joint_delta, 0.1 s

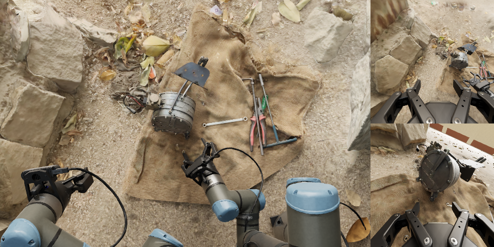R joints -14 -106 -151 14 45 32, 407 -13 87, 78 14 -61, 39 -87 30, 88. L joints -50 -62 -104 -90 70 42, 408 345 442, 42 -14 -90, -10 -99 11, 88. Camera 352 33 1439, 11 -3 -99, -25 -97 0

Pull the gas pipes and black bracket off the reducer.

L444393578458479494500
